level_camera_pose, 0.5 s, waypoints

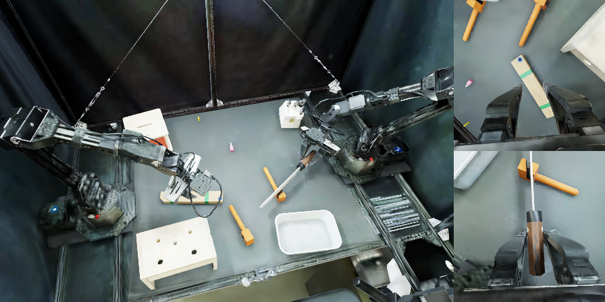R 285 840 599, -41 82 -41, -70 0 71, 24. L -101 772 444, 37 93 6, -49 25 -83, 34. Camera 905, -1 79 61, 100 1 0
R571710400459582459430500571024 L475693361537593506451525417034

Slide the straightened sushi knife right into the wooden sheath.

R571710400459582459430500571008 L472695365559579516482532407058
